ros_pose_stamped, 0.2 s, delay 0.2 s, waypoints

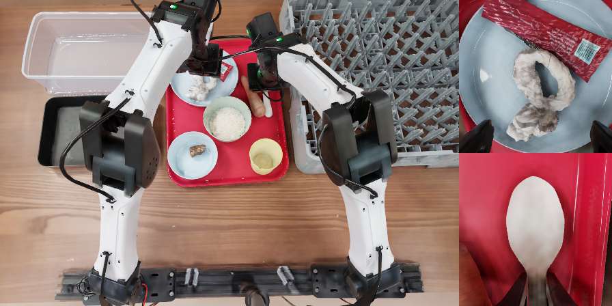R 494 -73 19, 27 2 -96, 7 -100 0, 12. L 496 93 95, 24 -3 -97, -13 -99 0, 69. Camera 63 31 783, 30 -1 -95, -2 -100 0
right_pose: {position: {x: 0.4942, y: -0.0727, z: 0.0194}, orientation: {x: -0.990, y: -0.032, z: -0.136, w: 0.006}}
right_gripper: {position: 0.0122}
left_pose: {position: {x: 0.4964, y: 0.0934, z: 0.0951}, orientation: {x: 0.991, y: -0.066, z: 0.120, w: 0.006}}
left_gripper: {position: 0.0692}

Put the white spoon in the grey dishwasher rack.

right_pose: {position: {x: 0.4864, y: -0.0759, z: 0.0520}, orientation: {x: -0.992, y: -0.029, z: -0.123, w: 0.000}}
right_gripper: {position: 0.0000}
left_pose: {position: {x: 0.4807, y: 0.0952, z: 0.0799}, orientation: {x: 0.969, y: -0.211, z: 0.124, w: 0.025}}
left_gripper: {position: 0.0700}
